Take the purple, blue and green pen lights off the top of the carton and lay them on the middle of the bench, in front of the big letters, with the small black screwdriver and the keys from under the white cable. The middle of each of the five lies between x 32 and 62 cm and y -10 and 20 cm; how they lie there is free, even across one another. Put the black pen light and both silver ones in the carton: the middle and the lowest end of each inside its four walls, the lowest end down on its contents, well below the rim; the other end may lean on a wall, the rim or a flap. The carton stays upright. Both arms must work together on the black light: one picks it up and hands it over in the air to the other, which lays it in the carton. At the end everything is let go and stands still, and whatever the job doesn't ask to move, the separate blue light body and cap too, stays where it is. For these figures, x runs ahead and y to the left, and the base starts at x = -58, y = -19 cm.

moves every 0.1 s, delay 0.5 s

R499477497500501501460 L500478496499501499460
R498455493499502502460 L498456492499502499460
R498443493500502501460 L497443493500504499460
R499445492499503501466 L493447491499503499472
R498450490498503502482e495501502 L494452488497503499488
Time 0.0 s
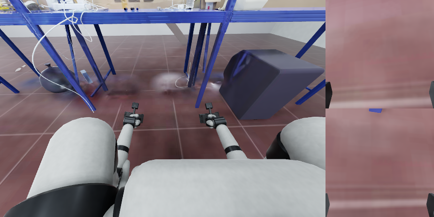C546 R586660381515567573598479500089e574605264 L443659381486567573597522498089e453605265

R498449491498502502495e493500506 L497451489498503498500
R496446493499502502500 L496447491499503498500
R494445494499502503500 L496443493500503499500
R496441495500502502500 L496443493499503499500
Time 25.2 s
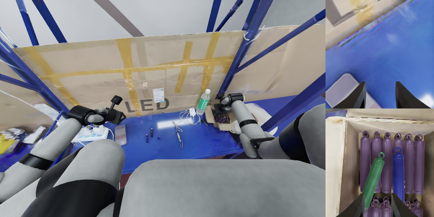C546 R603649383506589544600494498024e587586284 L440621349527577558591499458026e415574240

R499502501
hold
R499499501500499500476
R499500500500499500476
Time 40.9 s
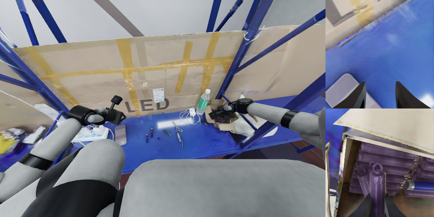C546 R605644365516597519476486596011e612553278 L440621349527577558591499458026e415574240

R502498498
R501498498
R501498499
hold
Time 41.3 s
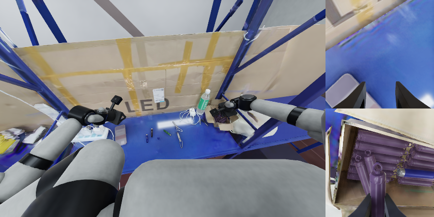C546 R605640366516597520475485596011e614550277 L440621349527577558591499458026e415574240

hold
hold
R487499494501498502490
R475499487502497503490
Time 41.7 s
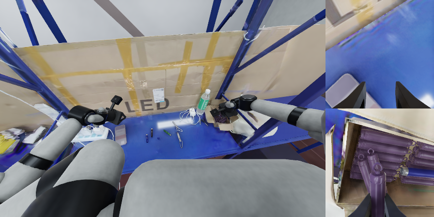C546 R606640365517597519476486596011e614550276 L440621349527577558591499458026e415574240

R468499485502496503490
R469501484502497502490
R470500486501497502490
R469499487501496503490
R469499488500497503490
R468499488500497503490
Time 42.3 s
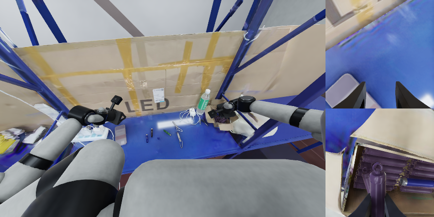C546 R599640362514597520474484595011e615549275 L440621349527577558591499458026e415574240

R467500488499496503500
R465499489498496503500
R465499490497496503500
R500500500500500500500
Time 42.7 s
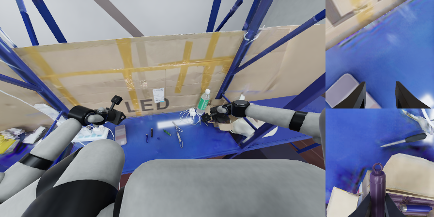C546 R585640355509597521470482594005e615549274 L440621349527577558591499458026e415574240

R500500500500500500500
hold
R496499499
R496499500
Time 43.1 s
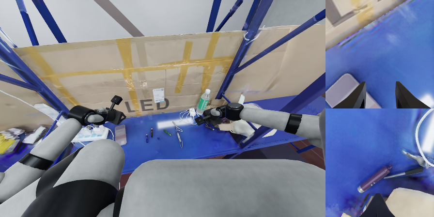C546 R573641350504598518467484593000e615550274 L440621349527577558591499458026e415574240

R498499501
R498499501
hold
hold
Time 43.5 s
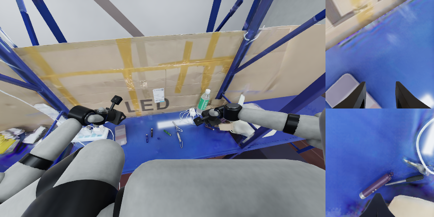C546 R572641349504598518467485593000e615550274 L440621349527577558591499458026e415574240

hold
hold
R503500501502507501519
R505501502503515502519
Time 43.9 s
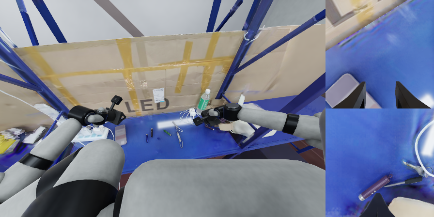C546 R571641349503598518467485593000e614551274 L440621349527577558591499458026e415574240

R505502502504519503515
R503501504505519503500
R503501504505519503500
R503502502504519503500
R503502502504519503500
R503502503504519503500
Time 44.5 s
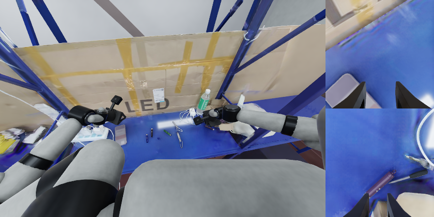C546 R573642349505598519480482596017e614552274 L440621349527577558591499458026e415574240

R503503503504519503500
R503503502504519503500
R503503501504519503500
R503503501504518503500
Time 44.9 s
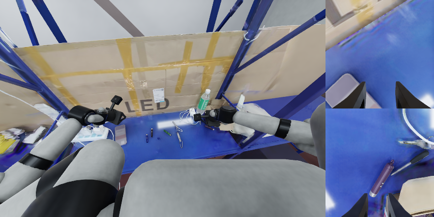C546 R576643351508597524508476597018e613558274 L440621349527577558591499458026e415574240

R503504502504519503500
R503505502504519503500
R500507501502512502500
R500508499500505501500
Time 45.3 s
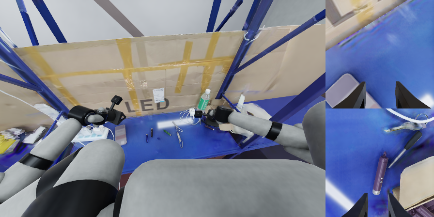C546 R578644352512596527535471589018e611565273 L440621349527577558591499458026e415574240

R502507500
R504506502501502499500
R504505504501503500500
R502503503
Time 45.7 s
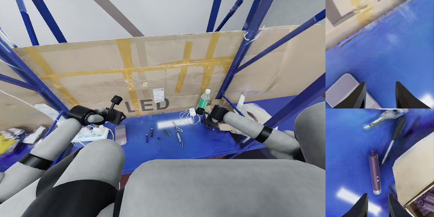C546 R580645354516594529556467576018e607574272 L440621349527577558591499458026e415574240

R502500502
hold
R500499502
R500498502
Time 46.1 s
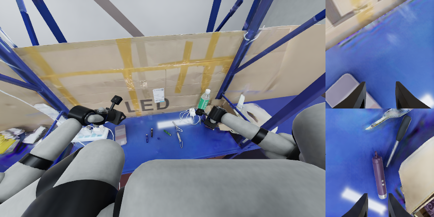C546 R580648354516595528560468573018e605577272 L440621349527577558591499458026e415574240

R501498502
R501498501
hold
hold
hold
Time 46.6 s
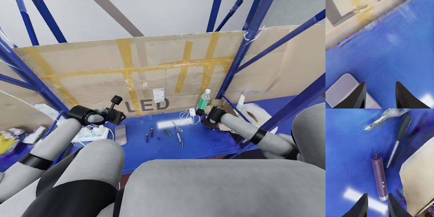C546 R581649354516595528561469572018e604578272 L440621349527577558591499458026e415574240

R503511502
R505522505500500499500
R506525503
R502520504
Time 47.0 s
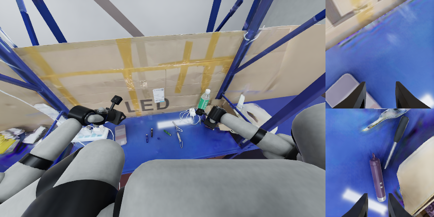C546 R581649355516594528561468572018e604579272 L440621349527577558591499458026e415574240

R500513505
R502509505
R501505504
R501503503
R501500502
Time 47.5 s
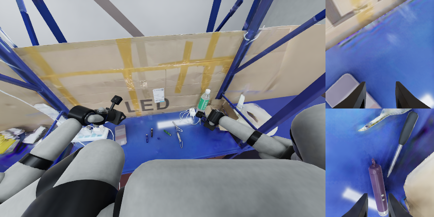C546 R583657356517595528561468572018e602581272 L440621349527577558591499458026e415574240

R501500502
hold
R501500501
R501500501
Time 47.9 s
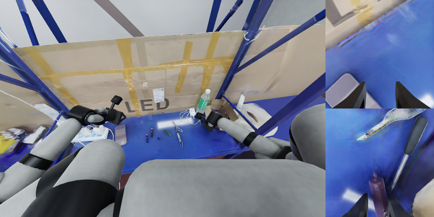C546 R583661357517595528561468572018e600583273 L440621349527577558591499458026e415574240

R501501501
R501501501501501499481
R501501501501501499481
R499501498499500500491
R499500498499500500492
R500500498499500500490
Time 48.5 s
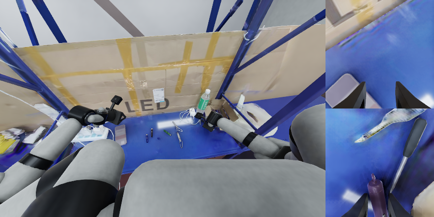C546 R583662357517595528561468572018e599583273 L440621349527577558591499458026e415574240

R500500498499500500490
R500500499499500500490
R500497498
R499493498
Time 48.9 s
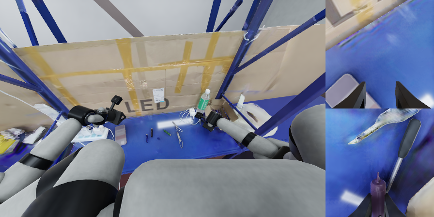C546 R584662358518594530562466571011e599584273 L440621349527577558591499458026e415574240

R497484497501501500490
R497476497502502500490
R497469498503503499490
R498466496504505498490
R499476500504503498490
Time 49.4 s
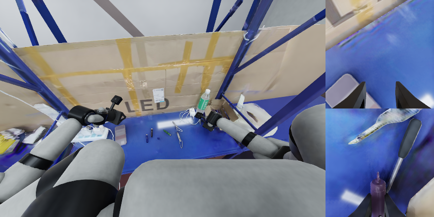C546 R584662358518594529561467571011e599584273 L440621349527577558591499458026e415574240

R501489502
R504497501
R503497501
R503497501
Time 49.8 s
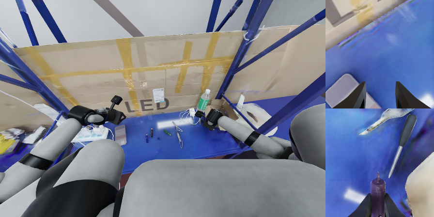C546 R581654355519594529564466569011e601582272 L440621349527577558591499458026e415574240

R503496501
R502497501
R502497501
R500497501
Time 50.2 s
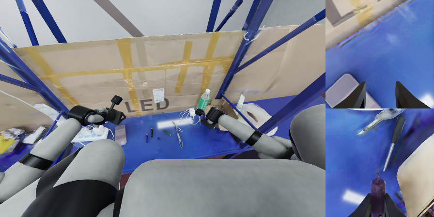C546 R580650355519593531564464568011e602582271 L440621349527577558591499458026e415574240

R500497501
R500498501
R500498501
R500498501
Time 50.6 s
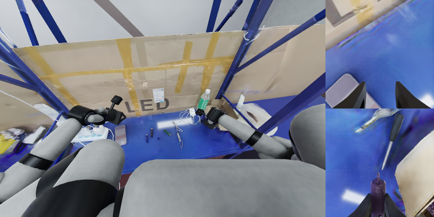C546 R581650355520593531564464567011e602582271 L440621349527577558591499458026e415574240

hold
R488492500501498502490
R476486499501496504490
R468483499502494505490
R467486499501494504490
R467486501501494504490
R465486503501494505490
R463488504500494505490
R463491504499494505490
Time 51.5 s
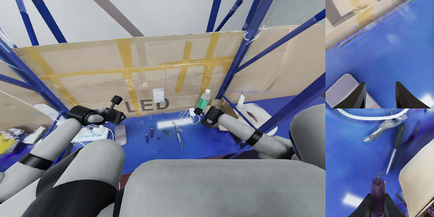C546 R576647355516593533564465569011e602581272 L440621349527577558591499458026e415574240

R462494504498494506490
R464496505498495505490
R462498505498495505490
R460497506497494505490
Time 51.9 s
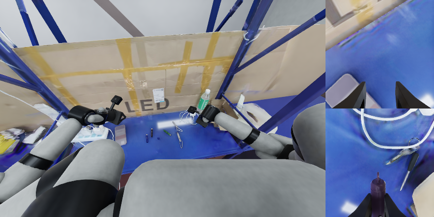C546 R563643355509593535560467573011e601581274 L440621349527577558591499458026e415574240

R461498506497494505490e484494518
R461496507498494505490
R462496509499494505490
R461497508498494505490
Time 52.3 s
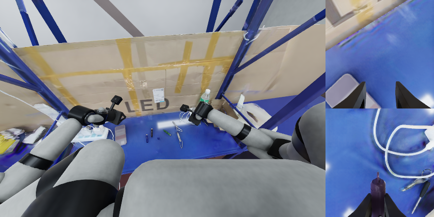C546 R551641356501594534557472577011e597581278 L440621349527577558591499458026e415574240

R462501507497494505490
R460503507497494505490
R462506509496494505490
R463509509496494505490
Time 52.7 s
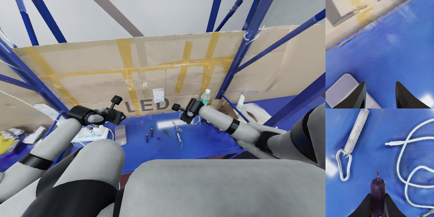C546 R535642358493596529553479582011e589580285 L440621349527577558591499458026e415574240

R465511510496495504490
R466513509495495504490
R477506506497496503490
R480504506498497502490
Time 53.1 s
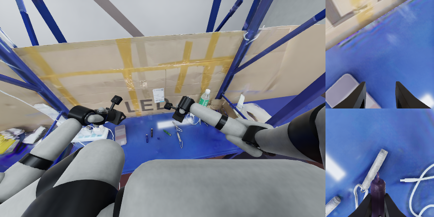C546 R522644361485596523549486586011e580580291 L440621349527577558591499458026e415574240

R481507507498497502490
R480509506497497503490
R486502504498497502490
R491502504
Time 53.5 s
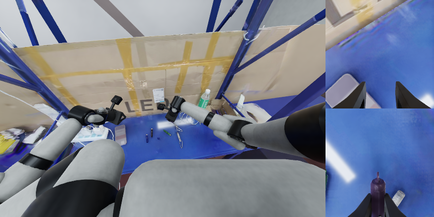C546 R510650364480597515544495589011e570579296 L440621349527577558591499458026e415574240

R494506504
R494508502
R495506502
R494506500
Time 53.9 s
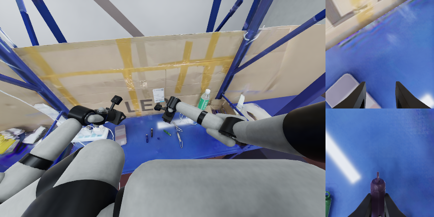C546 R505654365477597511542500591011e563578298 L440621349527577558591499458026e415574240

R496504500
R496504500
R496505501
R496505501
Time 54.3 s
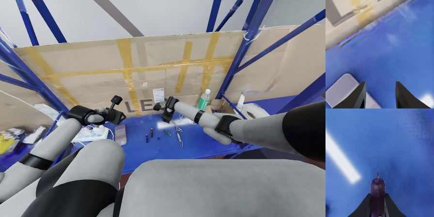C546 R503656367477597511541500591011e560577299 L440621349527577558591499458026e415574240

R497503500500499501514
R498500500501499501510
R497499500501499500507
R497500500e499496502
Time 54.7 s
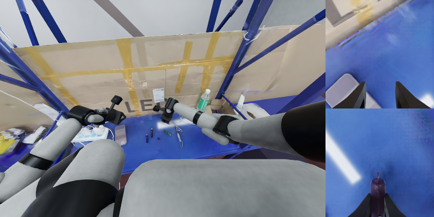C546 R502658367477597511541500591011e558577298 L440621349527577558591499458026e415574240

hold
R498499500
R498496501
R498498501
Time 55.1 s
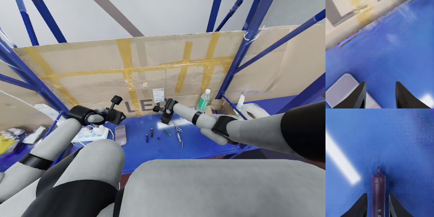C546 R502660367476597511541500591019e557578298 L440621349527577558591499458026e415574240

R499498501
R499498500
hold
hold
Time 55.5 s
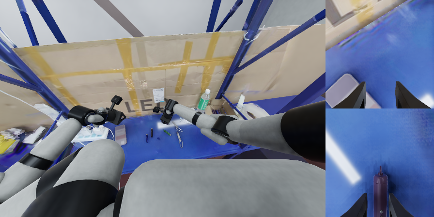C546 R502661367477597510541500591019e557577299 L440621349527577558591499458026e415574240

hold
hold
R503492499500501501500
R506484498
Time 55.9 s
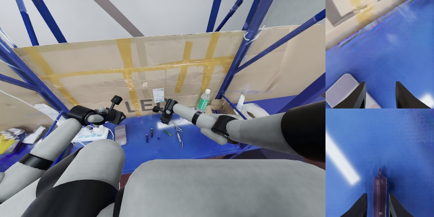C546 R501660367476597511541500591019e557577299 L440621349527577558591499458026e415574240

R515481495502508501506
R524483492503514502506
R527492488502517503500
R529500484500518503500
R527500484500518504500
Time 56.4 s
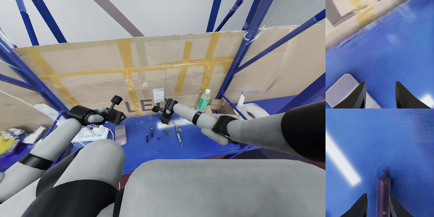C546 R501658367475596511541500591019e559578298 L440621349527577558591499458026e415574240

R524497485500517504500
R526497486499517504500
R524498486498516504500
R516501489498510502500
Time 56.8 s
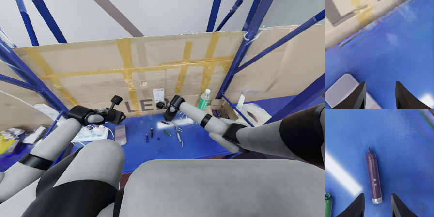C546 R508650366474594521557497582024e568584292 L440621349527577558591499458026e415574240

R512501491498508502500
R513499493498509502500
R514499494498509502500
R508499494498507502500
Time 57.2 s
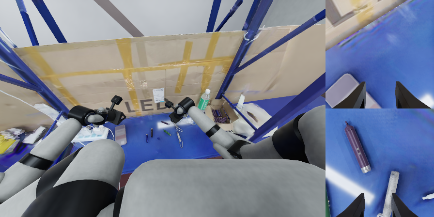C546 R519647362475592529576500566024e571594282 L440621349527577558591499458026e415574240

R505499495499505502500
R503502498499503501500e502500497
R502506498499502501500e502499499
R503509500499502500500
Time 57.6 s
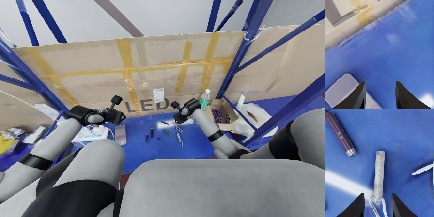C546 R525647360477592531583502555024e571598276 L440621349527577558591499458026e415574240

R505508502500503500500
R503505501
hold
hold
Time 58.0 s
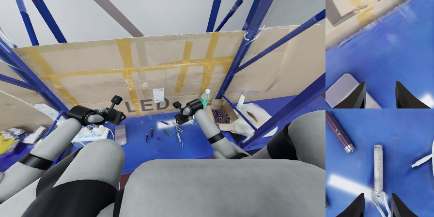C546 R526647358476592531586506550024e570600274 L440621349527577558591499458026e415574240

hold
hold
hold
hold
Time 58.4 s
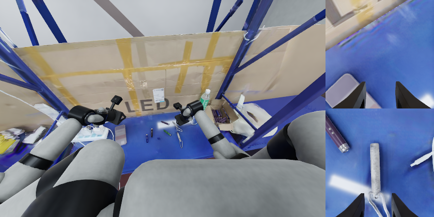C546 R527649359476592531587506549024e570600273 L440621349527577558591499458026e415574240

hold
R496511503500498500500
R491522506500497500500
R490523505499497499500
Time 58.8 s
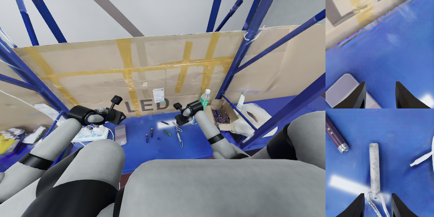C546 R527649359477592531587506548024e569600273 L440621349527577558591499458026e415574240

R488514506500497500500
R490507508
R493507506
R495505503
R496501502
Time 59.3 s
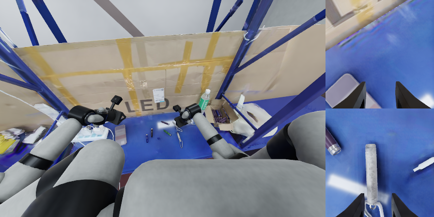C546 R527655359477592531587505549024e569600274 L440621349527577558591499458026e415574240

R497500502
R497500501
R497500500499499501476e504496504
R498500499499499501476e504496503
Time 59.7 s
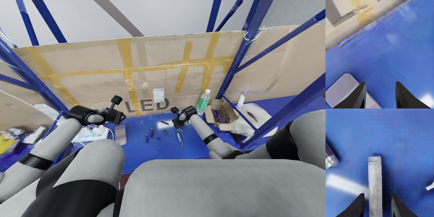C546 R524662362477592530586505550024e566600276 L440621349527577558591499458026e415574240

R497499498500499501489
R499499499500499500490
R500499499500499500490
R500498499500499500490
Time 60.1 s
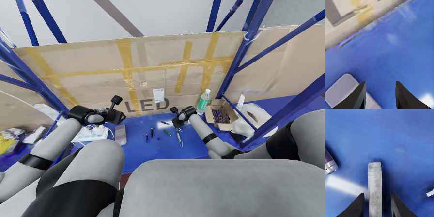C546 R524662363477592531586505550018e566599277 L440621349527577558591499458026e415574240

R501495499
R501492498
R501484496
R502478495500499502490
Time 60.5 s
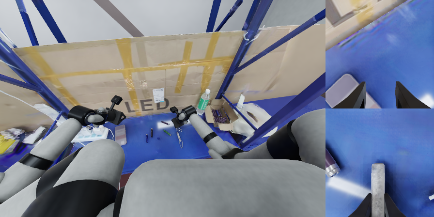C546 R523662363476592531586506551011e566599277 L440621349527577558591499458026e415574240

R504473493501499502490
R506473489501499502490
R503484492
R503496496
